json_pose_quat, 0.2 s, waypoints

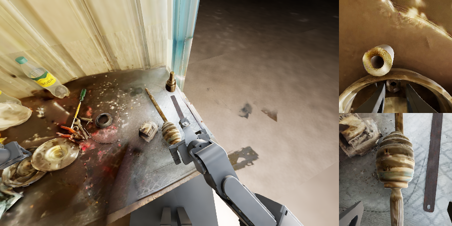R 345 -30 125, 49 26 -83, 46 -89 0, 99. L 312 667 39, 20 16 -97, 64 -77 0, 25. Base. Camera 218 30 572, 50 -1 -87, -1 -100 0
{"right": {"position": [0.345, -0.030, 0.125], "rotation": [0.068, -0.929, -0.228, -0.283], "gripper": 0.099}, "left": {"position": [0.312, 0.667, 0.039], "rotation": [0.044, -0.933, -0.335, -0.122], "gripper": 0.025}, "base": [0.000, 0.000, 0.000]}

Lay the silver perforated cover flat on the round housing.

{"right": {"rotation": [0.068, -0.929, -0.227, -0.283], "gripper": 0.100}, "left": {"position": [0.309, 0.668, 0.049], "rotation": [0.043, -0.930, -0.342, -0.127], "gripper": 0.026}}
